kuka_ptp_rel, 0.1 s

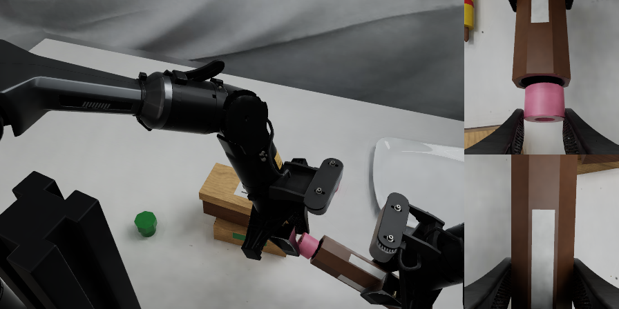R joints 2 78 -35 35 53 -101, 200 -189 117, 6 46 -89, 99 -14 -1, 42. L joints -43 108 -76 -26 48 65, 216 -72 136, -3 -44 -90, -98 17 -5, 29. Camera -100 -86 616, 66 23 -72, 32 -95 0

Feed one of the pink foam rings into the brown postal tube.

R: PTP_REL {A1 0.06, A2 0.03, A3 -0.09, A4 -0.02, A5 0.02, A6 0.09}
R: GRIP(31.0)
L: GRIP(18.7)
